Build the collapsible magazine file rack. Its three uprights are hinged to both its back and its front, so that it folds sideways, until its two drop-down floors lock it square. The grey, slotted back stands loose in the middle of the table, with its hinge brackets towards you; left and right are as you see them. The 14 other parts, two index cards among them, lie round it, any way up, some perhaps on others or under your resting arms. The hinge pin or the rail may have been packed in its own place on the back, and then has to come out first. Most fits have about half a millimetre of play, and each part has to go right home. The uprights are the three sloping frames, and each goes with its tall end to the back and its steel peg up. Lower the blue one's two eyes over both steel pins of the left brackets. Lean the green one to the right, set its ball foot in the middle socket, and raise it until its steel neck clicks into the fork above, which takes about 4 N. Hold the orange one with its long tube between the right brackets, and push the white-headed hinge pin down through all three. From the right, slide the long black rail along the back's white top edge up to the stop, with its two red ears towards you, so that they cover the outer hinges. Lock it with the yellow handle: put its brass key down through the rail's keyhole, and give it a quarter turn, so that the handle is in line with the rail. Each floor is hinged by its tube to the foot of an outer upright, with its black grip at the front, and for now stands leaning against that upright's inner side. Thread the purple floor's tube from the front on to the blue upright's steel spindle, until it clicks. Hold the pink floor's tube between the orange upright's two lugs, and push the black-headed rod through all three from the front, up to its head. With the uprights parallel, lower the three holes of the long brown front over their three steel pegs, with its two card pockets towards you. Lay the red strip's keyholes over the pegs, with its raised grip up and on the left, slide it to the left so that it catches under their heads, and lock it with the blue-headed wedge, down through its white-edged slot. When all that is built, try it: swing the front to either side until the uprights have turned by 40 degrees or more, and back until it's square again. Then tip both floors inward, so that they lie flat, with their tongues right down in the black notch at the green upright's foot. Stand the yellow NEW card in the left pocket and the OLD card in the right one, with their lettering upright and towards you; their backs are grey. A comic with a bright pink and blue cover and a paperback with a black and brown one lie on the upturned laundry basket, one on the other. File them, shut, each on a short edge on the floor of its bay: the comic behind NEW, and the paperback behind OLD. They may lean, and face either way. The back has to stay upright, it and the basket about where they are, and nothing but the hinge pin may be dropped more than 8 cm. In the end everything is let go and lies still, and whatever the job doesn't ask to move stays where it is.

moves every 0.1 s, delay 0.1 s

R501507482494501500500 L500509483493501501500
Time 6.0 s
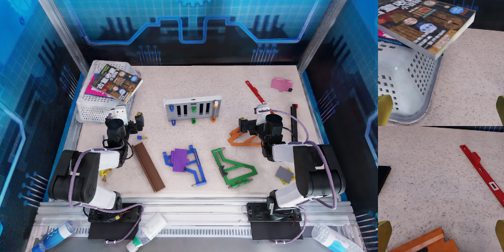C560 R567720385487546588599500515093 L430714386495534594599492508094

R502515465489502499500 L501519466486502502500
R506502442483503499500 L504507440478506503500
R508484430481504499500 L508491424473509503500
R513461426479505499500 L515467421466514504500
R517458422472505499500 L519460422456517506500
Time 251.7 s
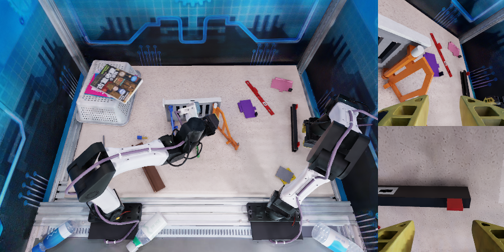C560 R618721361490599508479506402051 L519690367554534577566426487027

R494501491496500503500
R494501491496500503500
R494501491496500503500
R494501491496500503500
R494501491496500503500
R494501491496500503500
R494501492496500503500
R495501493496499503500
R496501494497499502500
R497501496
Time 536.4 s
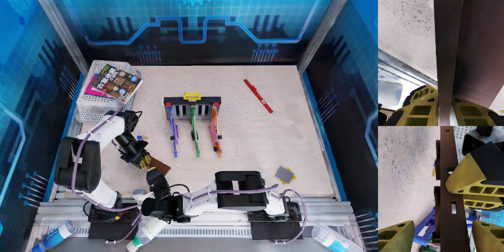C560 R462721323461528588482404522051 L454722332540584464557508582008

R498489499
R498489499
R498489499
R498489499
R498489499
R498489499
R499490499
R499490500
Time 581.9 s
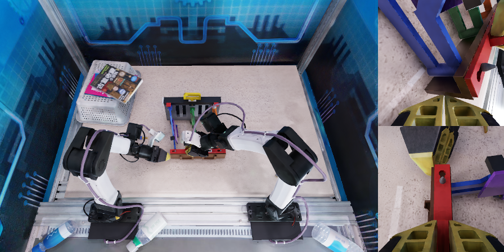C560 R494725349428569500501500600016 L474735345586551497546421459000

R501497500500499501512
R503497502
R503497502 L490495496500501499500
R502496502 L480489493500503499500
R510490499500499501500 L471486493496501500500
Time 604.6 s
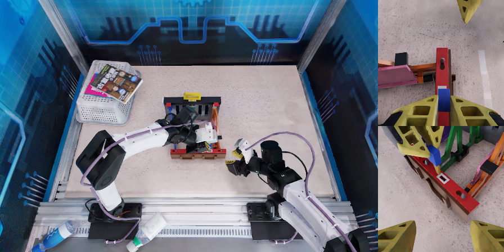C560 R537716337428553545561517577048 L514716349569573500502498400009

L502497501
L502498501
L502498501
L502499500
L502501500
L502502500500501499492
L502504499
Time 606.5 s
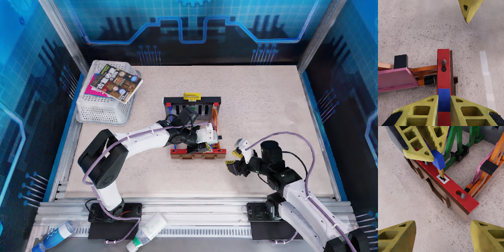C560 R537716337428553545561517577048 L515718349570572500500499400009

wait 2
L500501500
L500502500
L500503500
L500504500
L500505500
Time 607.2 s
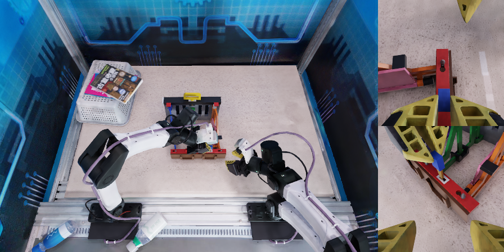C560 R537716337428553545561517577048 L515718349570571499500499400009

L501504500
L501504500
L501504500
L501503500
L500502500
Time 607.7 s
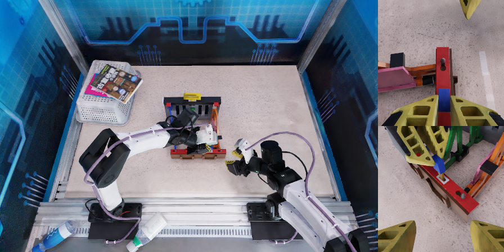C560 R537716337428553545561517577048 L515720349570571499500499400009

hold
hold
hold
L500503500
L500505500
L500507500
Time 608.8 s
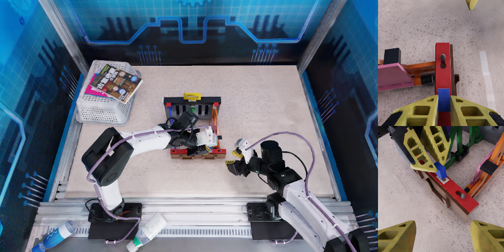C560 R537716337428553545561517577048 L515724349570571500500499400009

L500506499
L500504500
L500502499
L500502499
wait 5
L500502500500500501492
L500502499
L500502499
L499503499
L499503499
L499503499
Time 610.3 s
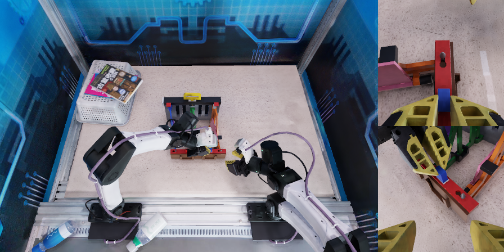C560 R537716337428553545561517577048 L515725349570571500500500400009

L499503499
L499503499
L499503499
L499503499
L499503499
L499503499
L499503499
L499502499
L499502499
L499502499
L499503500
L499502499
L499503499
L499502499
L499502500
L499503499
L499502499
L499502500
L499503500
L499502499
L499502499
L499502500
L499503500
L499502500
L505502501
L510502503
L517502504
L520503505499499502492
L521503506498498503492
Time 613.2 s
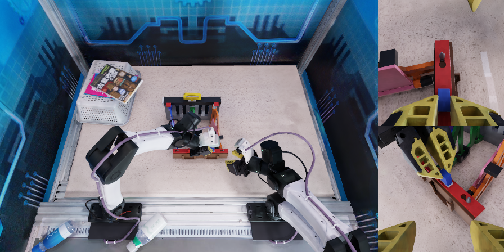C560 R537716337428553545561517577048 L520725349571570499498501400009

L521503507498498503492
L520503507498498503492
L518504507497498503492
L517504508497498504492
L518504509496498504492
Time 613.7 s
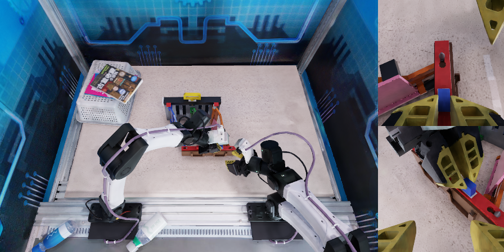C560 R537716337428553545561517577048 L528725353571570500498502400009

L517504510496498504492
L516504510497498504492
L515504511497499503492
L515503511497499503492
L514503511498499502492
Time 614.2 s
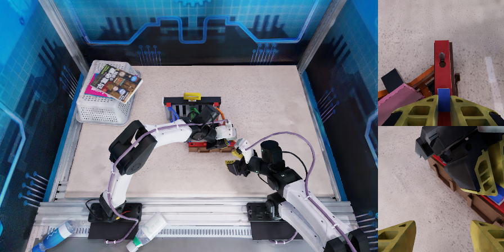C560 R537716337428553545561517577048 L536725358571570500498501400009

L512502510498499502492
L509502508498499502492
L508502507498499502492
L504502504498499502492
L502502503498499502492
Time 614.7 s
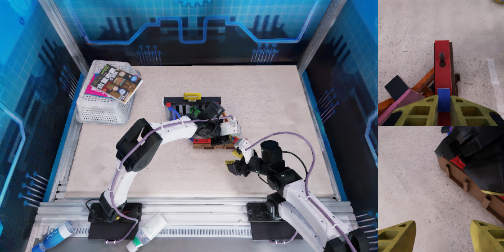C560 R537716337428553545561517577048 L540725361571570500498502400009

L501502501498499502492
L501502501498499502492
L501502501
L501502501
L501502501
L501502501
hold
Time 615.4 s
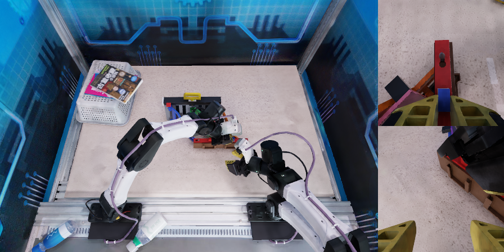C560 R537716337428553545561517577048 L540725361570571499499501400009

hold
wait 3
L497501496
L494500493499500500492
L489500489
L484500486
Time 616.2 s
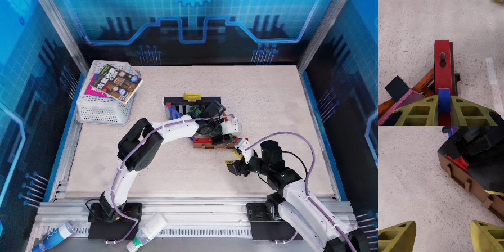C560 R537716337428553545561517577048 L540725361571570500499501400009

L478500481
L474500478
L470500476497501502492
L468501477497501502492
L467501479497501502492
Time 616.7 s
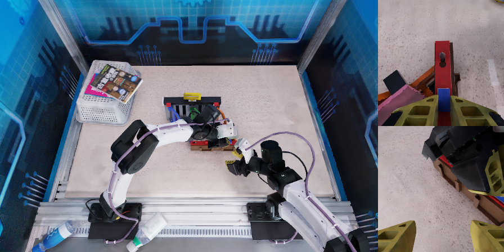C560 R537716337428553545561517577048 L535725357572569501499503400009

L466501480497501503492
L465501481497501503492
L463502481496502503492
L462502482496502503492
L462502482496503503492
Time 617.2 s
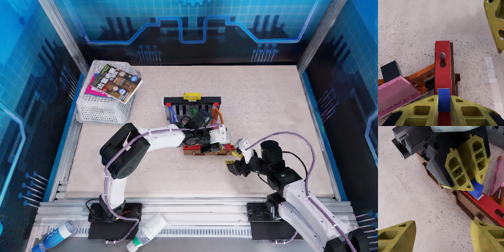C560 R537716337428553545561517577048 L527725352572569501499503400009

L461502483496503503492
L460503484496502503492
L461503486496502503492
L462503487496501503492
L465503490497501503492
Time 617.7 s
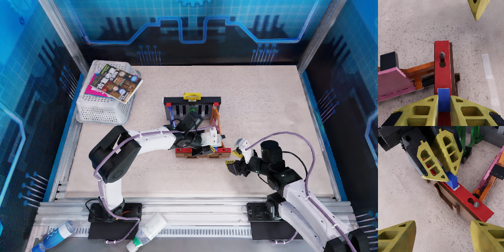C560 R537716337428553545561517577048 L519725349572569499498501400009

L467503491497500504492
L470502493497499504492
L471503494497499504492
L473503494497499504492
L476502495498499504492
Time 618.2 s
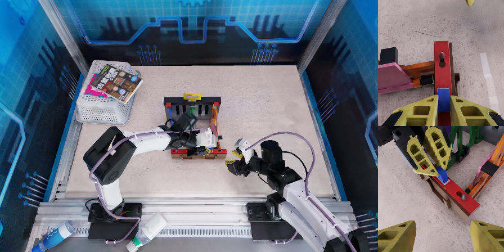C560 R537716337428553545561517577048 L515725349573569498497500400009

L478502495498499504492
L478502495498499504492
L478503495498498504492
L478502495498498504492
L478502495498498504492
L479502495498498504492
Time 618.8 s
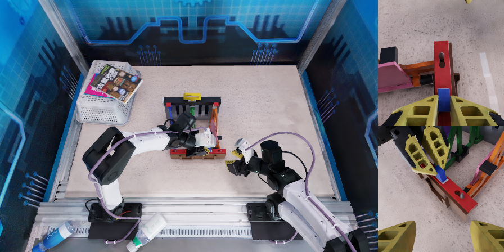C560 R537716337428553545561517577048 L515725349573569498497501400009

L479502495498499504492
L479502495498499504492
L479502495498499504492
L479502495498498504492
L479502495498498504492
L482502496498499504492
L487502496498499504492
L487502496498499503492
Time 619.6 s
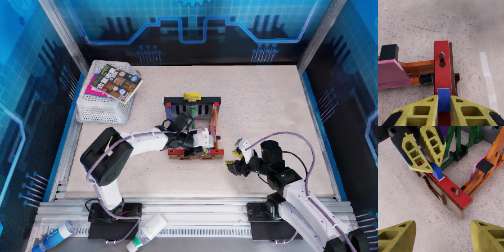C560 R537716337428553545561517577048 L513725348572569499498500400009

L487502496498499503492
L487502496498499503492
L487502496498499503492
L487502496498499504492
L487502496498499504492
L489502496498499503492
L491502497
L491502497
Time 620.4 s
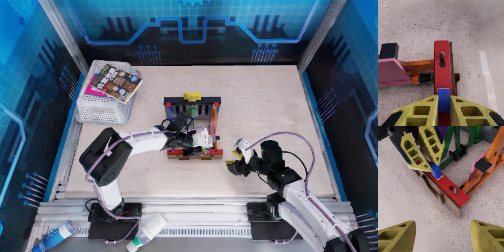C560 R537716337428553545561517577048 L512725348571570498498500400009

L491502497
L491502497
L490502498
L491501498
L494501498
L496501499
L496500499
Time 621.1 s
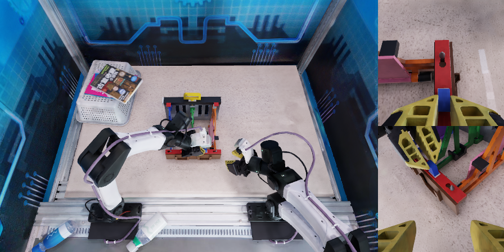C560 R537716337428553545561517577048 L510725348571571498498499400009

L496500499
L497500499
L497500499
L498500499
L498500500
L498500500
L498500500
L498500500
L498500499
L498500499
hold
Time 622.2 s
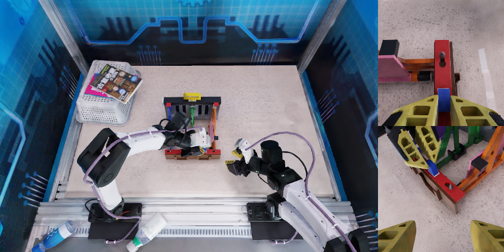C560 R537716337428553545561517577048 L509725348570571498498499400009

hold
hold
R501497514497508501460
R502495528494515502460
R502495543490522502471
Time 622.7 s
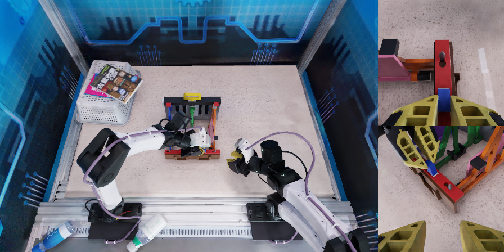C560 R537716339430554546564519574008 L509725348570571498499499400009

R502497551487527502492
R499501554486527502500
R496504553487525502500
R493511542490519501500
R491517531493513500500
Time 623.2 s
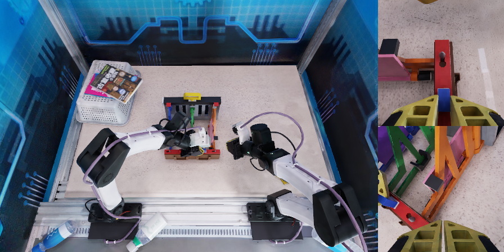C560 R536719357444565551581532548000 L509725348570571498499499400009

R492520517496507500500
R493519510498504499500
R496510507
R497504505
R498502503
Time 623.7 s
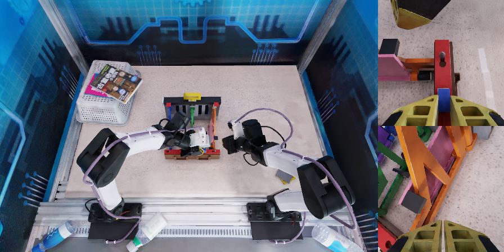C560 R534725361446568550583534544000 L509725348570571498499499400009

R499503501
R499504500
R499504500
R500505499
R500505499
R500505499
R499505499
R500505499
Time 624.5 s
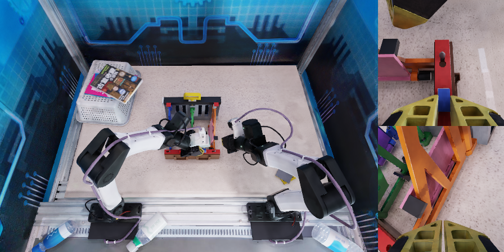C560 R533724361446567551583534544000 L509725348570571498499499400009

R500505499
R501505499
R501505499
R500505499
R500505499
R500505499
R500505499
R500505499
R500504498
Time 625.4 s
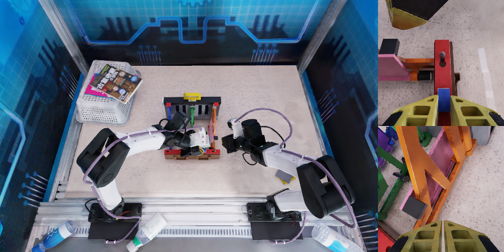C560 R533725361447568551584534543000 L509725348570571498499499400009

R501503499
R501502499
R501502498
R501503498
R501502498
R497502498500500501500
R494503498500500502500
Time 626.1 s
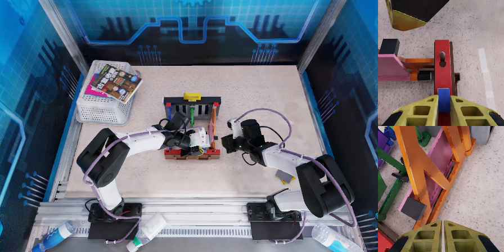C560 R533725362447567551584534543000 L509725348570571498499499400009

R491503498500500503500
R490503497500501504500
R490503497500501504500
R491504497499501504500
R491505497499501504500
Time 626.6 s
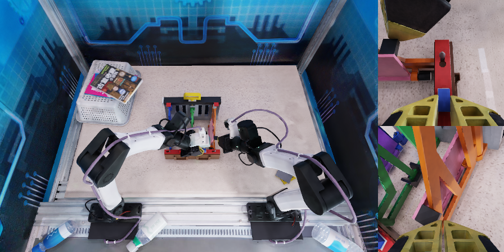C560 R528724362443564552582537544000 L509725348570571498499499400009

R492505497499501505500
R491504497499501505500
R491504497499501505500
R493503497499501504500
R497504497
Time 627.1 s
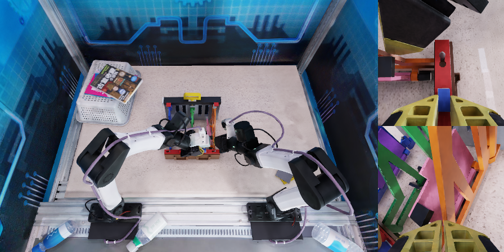C560 R524725362440561552580542543000 L509725348570571498499499400009

R501504497
R502505496
R503506495
R503507495
R503507495
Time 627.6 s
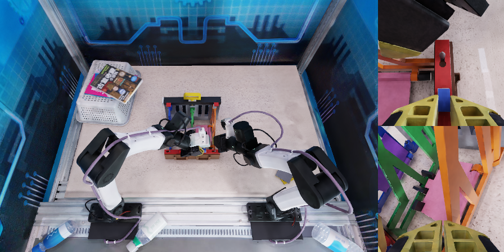C560 R524724362439559553580543542000 L509725348570571498499499400009

R503506495
R503506495
R503506495
R503506495
R503506495
R503506495
R503506495
R502505496
R501503498
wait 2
